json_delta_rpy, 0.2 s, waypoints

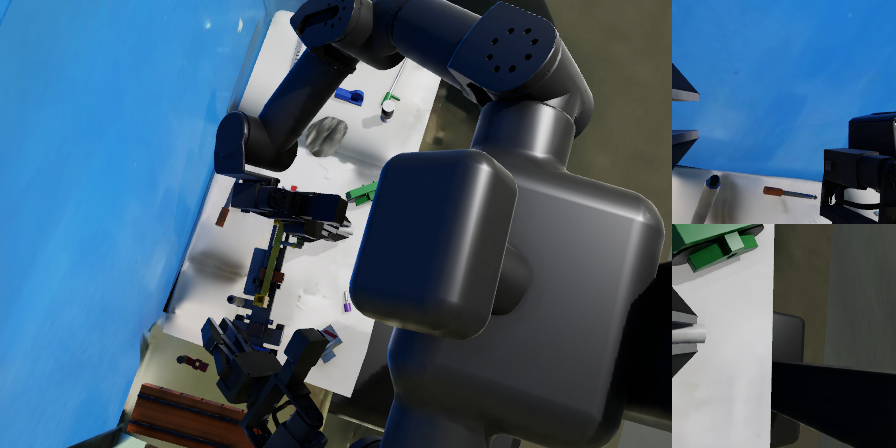R 182 -101 35, -64 -10 -76, -11 99 -4, 15. L 299 143 228, 78 -46 -42, -57 -24 -79, 23. Camera 124 99 1150, 6 -18 -98, -95 -32 0

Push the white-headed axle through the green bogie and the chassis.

{"right": {"position": {"x": 12.5, "y": 2.0, "z": 0.1}, "rotation": {"roll": -0.5, "pitch": -0.6, "yaw": -0.1}, "grip": 0.00}, "left": {"position": {"x": 0.0, "y": 0.7, "z": 0.1}, "rotation": {"roll": 0.2, "pitch": -0.5, "yaw": -0.4}, "grip": 0.23}}
